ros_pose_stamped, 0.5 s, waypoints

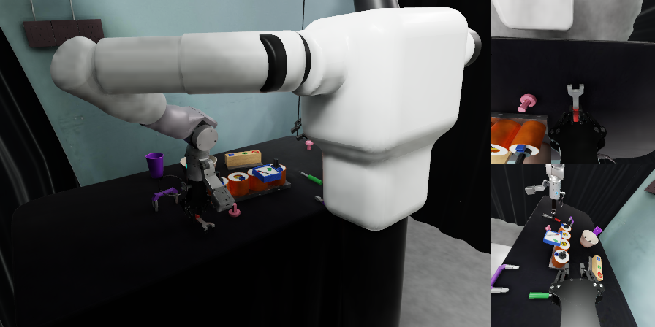R 437 -173 173, 17 87 -46, 91 4 42, 29. L 338 252 24, 17 3 -98, -13 99 1, 14. Camera -438 532 525, 80 -46 -39, -50 -87 -1
right_pose: {position: {x: 0.4370, y: -0.1731, z: 0.1733}, orientation: {x: -0.507, y: -0.686, z: -0.472, w: 0.223}}
right_gripper: {position: 0.0292}
left_pose: {position: {x: 0.3381, y: 0.2518, z: 0.0240}, orientation: {x: -0.062, y: 0.994, z: 0.011, w: 0.087}}
left_gripper: {position: 0.0138}

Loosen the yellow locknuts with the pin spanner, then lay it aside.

right_pose: {position: {x: 0.4371, y: -0.1730, z: 0.1735}, orientation: {x: -0.507, y: -0.686, z: -0.472, w: 0.222}}
right_gripper: {position: 0.0302}
left_pose: {position: {x: 0.3390, y: 0.2504, z: 0.0132}, orientation: {x: -0.062, y: 0.994, z: 0.006, w: 0.088}}
left_gripper: {position: 0.0000}
